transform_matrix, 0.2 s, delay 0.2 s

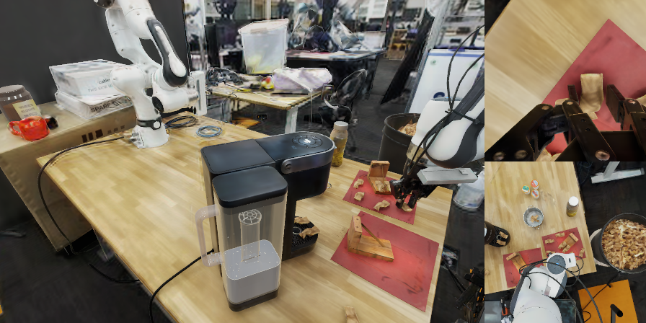R 425 -185 20, 0 0 -100, 60 80 0, 36. Camera 264 598 542, 69 -52 -50, -61 -79 -2
matrix: -0.802 0.597 -0.002 0.425 0.597 0.802 0.000 -0.185 0.002 -0.001 -1.000 0.020; gripper: 0.036

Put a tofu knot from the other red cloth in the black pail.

matrix: -0.804 0.595 -0.005 0.428 0.595 0.804 0.002 -0.186 0.005 -0.002 -1.000 0.018; gripper: 0.000
